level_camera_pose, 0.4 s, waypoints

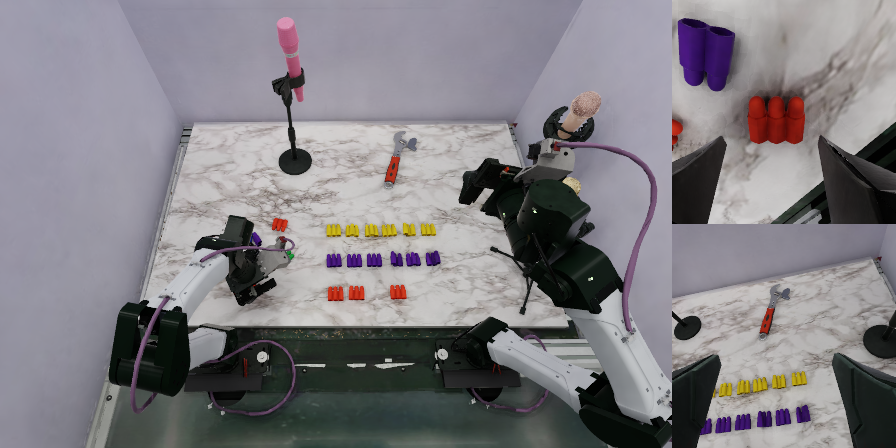R 291 544 420, 3 15 99, 98 18 -6, 87. L -232 917 342, 17 98 13, 49 3 -87, 68. Camera 947, 0 86 51, 100 0 0
R573636355503515599598518494087 L442729336517598513549503413068

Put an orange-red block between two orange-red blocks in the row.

L443732335521597514548502412069
